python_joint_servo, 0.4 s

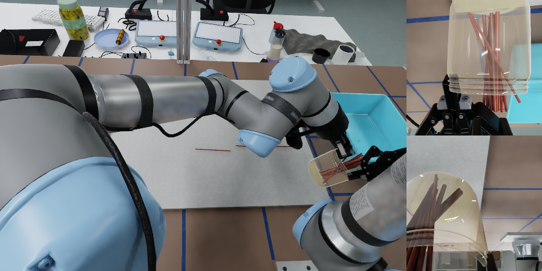R joints 25 -86 121 -66 -69 11, 291 -451 169, -1 86 -50, -100 -1 0, 4. L joints -138 -127 -80 -26 57 -144, 334 -420 231, -8 -72 -69, 99 -10 -1, 18. Camera 4 2 711, 61 -9 -79, -5 -100 7
right.servo_j([0.434, -1.499, 2.111, -1.156, -1.200, 0.198])
right.gripper.move(0.004)
left.servo_j([-2.415, -2.216, -1.402, -0.461, 0.993, -2.517])
left.gripper.move(0.018)

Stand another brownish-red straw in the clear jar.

right.gripper.move(0.000)
left.servo_j([-2.416, -2.215, -1.401, -0.457, 0.992, -2.518])
